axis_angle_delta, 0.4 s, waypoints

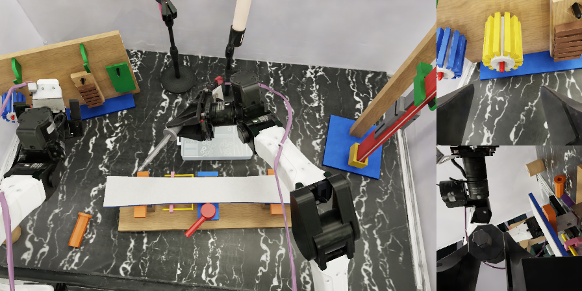R 408 86 203, -6 98 -19, -33 -20 -92, 22. L 428 401 158, 85 41 -35, 33 -91 -26, 77. Camera 57 -41 893, 41 3 -91, 10 -100 1

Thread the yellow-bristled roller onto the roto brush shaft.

right position: -0.1 0.1 0.0; rotation: -0.41 0.76 0.51 0.5; gripper: 0.0
left position: 0.2 0.4 0.3; rotation: 0.17 -0.74 0.65 1.1; gripper: 7.7
